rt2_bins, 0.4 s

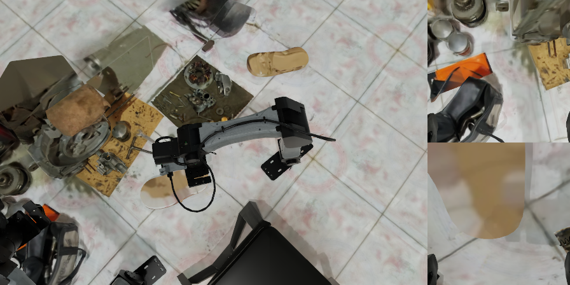R 154 -46 112, -8 6 -100, 90 -43 -10, 98. L 281 375 304, 49 0 -87, -1 -100 -1, 98. Camera -15 20 1036, 21 -17 -96, -63 -77 0

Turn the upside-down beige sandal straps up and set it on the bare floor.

0 126 131 126 128 129 131 0 128 128 128 128 128 128 0
